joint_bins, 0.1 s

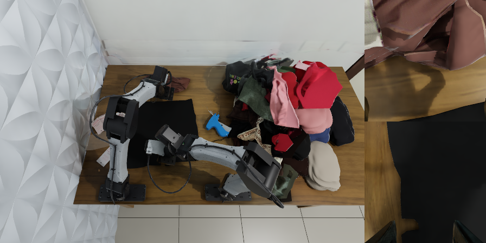R joints 58 81 44 -23 -11 -26, 150 69 85, 11 52 -85, 99 -7 8, 49. L joints -18 125 92 -29 -6 -7, 506 82 52, 49 -5 -87, -16 -99 -4, 98. Camera -130 -20 935, 47 -1 -88, 0 -100 1

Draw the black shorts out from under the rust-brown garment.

120 119 130 118 128 129 128 131 122 128 122 129 130 255
